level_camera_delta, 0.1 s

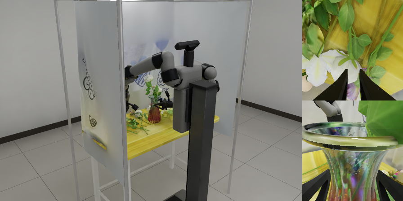R 32 751 1976, -99 -7 -13, -14 0 99, 63. L -216 806 1879, -15 99 5, -26 1 -96, 16. Camera 907, 0 34 94, 100 0 0

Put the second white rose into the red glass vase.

R500500500500500500486 L505509503498497497501
